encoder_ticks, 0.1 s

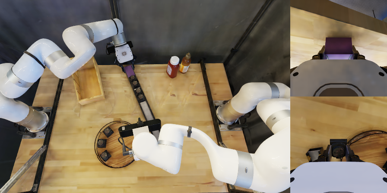R joints 88 62 -86 72 64 77 64, -207 -61 112, 1 0 -100, -18 98 0, 33. L joints 30 62 29 115 -60 90 -39, 325 28 27, -63 -22 -74, 34 -94 0, 54. Camera -285 -63 890, 43 -1 -90, -4 -100 -1
3045,2755,1074,2865,2772,2928,2779,33,2390,2749,2380,3357,1363,3068,1601,54

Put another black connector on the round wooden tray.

2891,2788,1130,3053,2782,2963,2868,0,2390,2749,2380,3357,1363,3068,1601,12
